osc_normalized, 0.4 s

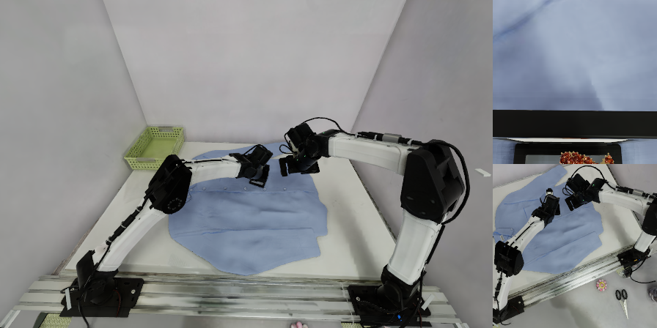R 398 -180 125, 48 8 -88, -17 98 -1, 93. L 470 -52 37, 66 -25 -71, -34 -94 1, 43. Camera -172 4 652, 75 1 -66, 2 -100 2

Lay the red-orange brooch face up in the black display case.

[0.000, 0.000, 0.000, 0.000, 0.000, 0.000, -1.00, 0.003, 0.003, -0.004, -0.004, -0.002, 0.000, 0.20]
